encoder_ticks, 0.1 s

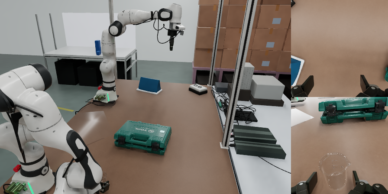R joints -49 19 25 -155 63 127 -165, 313 -435 28, 12 86 -50, 99 -14 -1, 72. L joints 7 3 -6 -81 -3 84 -3, 548 544 527, -2 -6 -100, 12 -99 6, 90. Camera 707 -1173 861, -19 89 -40, 98 21 0
1492,2267,2328,281,2767,3493,169,72,2133,2085,1982,1124,2011,2998,2015,90

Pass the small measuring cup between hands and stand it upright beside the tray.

1466,2285,2366,281,2775,3514,166,72,2133,2085,1982,1124,2011,2998,2015,90
